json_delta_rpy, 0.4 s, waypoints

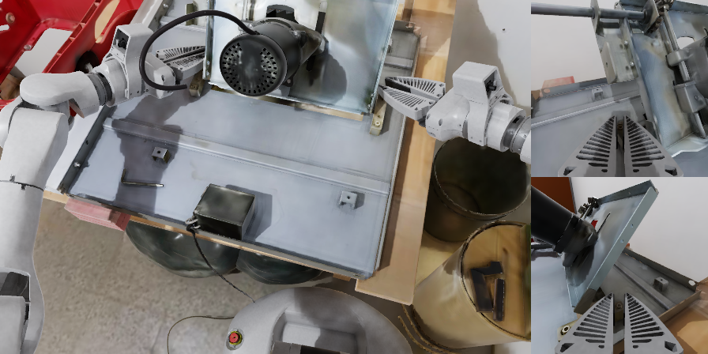R 750 -62 179, 56 75 -36, 80 -60 0, 16. L 797 316 181, 75 -49 -44, -54 -84 0, 10. Camera 230 29 827, 42 15 -90, 17 -98 -9

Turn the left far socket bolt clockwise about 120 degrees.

{"right": {"position": {"x": -0.4, "y": -1.1, "z": -7.0}, "rotation": {"roll": 0.0, "pitch": 0.4, "yaw": -0.1}}, "left": {"grip": 0.04}}
